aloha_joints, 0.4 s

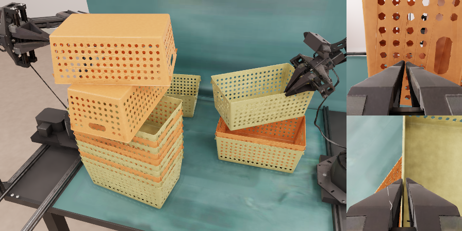R joints -54 -39 42 53 82 -96, 53 -231 292, -38 70 -61, 83 55 11, 2. L joints -115 -24 13 89 119 9, -185 357 496, 6 -99 -10, -3 10 -99, 0. Camera -789 -166 807, 75 26 -60, 30 -95 -4
[-2.004, -0.421, 0.231, 1.560, 2.071, 0.155, 0.00, -0.939, -0.683, 0.727, 0.927, 1.427, -1.671, 0.02]

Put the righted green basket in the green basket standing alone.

[-2.005, -0.421, 0.231, 1.560, 2.071, 0.155, 0.00, -0.784, -0.538, 0.604, 0.924, 1.238, -1.586, 0.00]
